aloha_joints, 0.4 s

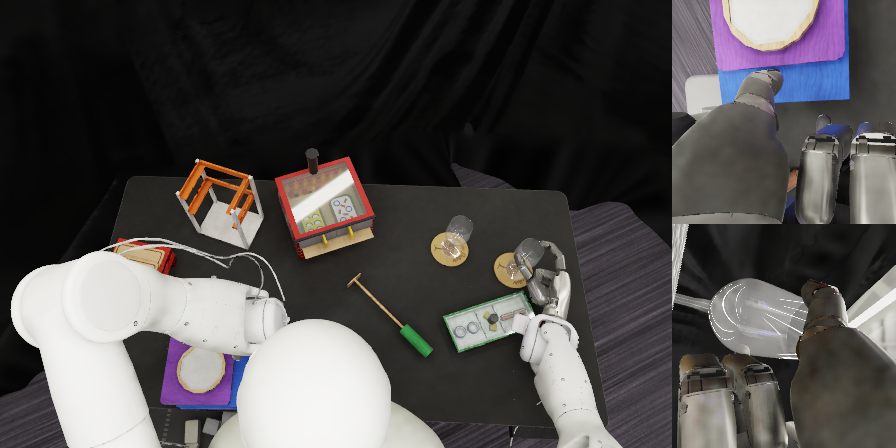R joints 24 -50 49 57 -29 -20 29, 548 -435 101, 83 55 1, -53 79 32, 76, tips -58 -54 202, -57 -143 199, -28 -76 99, -8 -78 93, 10 -84 81. L joints 128 -19 -63 119 -92 21 -8, 308 187 115, -6 64 -77, 56 -62 -56, 53, tips -49 70 201, -48 134 202, -19 77 101, 2 79 94, 20 86 84. Camera 63 -15 1165, 46 2 -89, 4 -100 -1
[2.227, -0.329, -1.108, 2.082, -1.598, 0.359, -0.135, 0.56, -0.049, 0.070, 0.201, -0.048, 0.134, 0.202, -0.019, 0.077, 0.101, 0.002, 0.079, 0.094, 0.020, 0.086, 0.084, 0.418, -0.869, 0.860, 1.001, -0.502, -0.353, 0.508, 0.80, -0.058, -0.054, 0.202, -0.057, -0.143, 0.199, -0.028, -0.076, 0.099, -0.008, -0.078, 0.093, 0.010, -0.084, 0.081]

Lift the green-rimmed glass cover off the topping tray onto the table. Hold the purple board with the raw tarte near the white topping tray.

[2.285, -0.614, -1.227, 1.971, -1.398, 0.341, 0.048, 0.33, -0.044, 0.080, 0.199, -0.043, 0.121, 0.200, -0.019, 0.077, 0.101, 0.002, 0.079, 0.094, 0.020, 0.086, 0.084, 0.395, -0.855, 0.918, 1.003, -0.550, -0.343, 0.489, 0.87, -0.059, -0.053, 0.202, -0.058, -0.144, 0.199, -0.028, -0.076, 0.099, -0.008, -0.078, 0.092, 0.010, -0.084, 0.081]
